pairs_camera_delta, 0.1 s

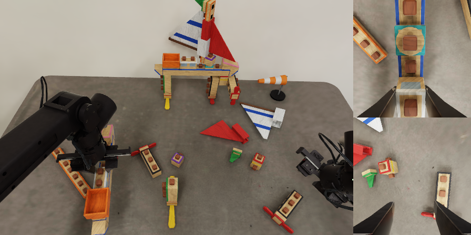R 328 148 580, -2 20 98, 68 72 -13, 44. L -200 141 621, -3 64 77, 99 -6 9, 31. Camera 716, 1 -65 -76

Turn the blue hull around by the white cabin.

R: position x=+0 y=+0 z=+0 rotation rx=-0.1 ry=+0.0 rz=+0.0 grip=+2 | L: position x=-11 y=-4 z=-16 rotation rx=-0.3 ry=+8.5 rz=+8.5 grip=-31
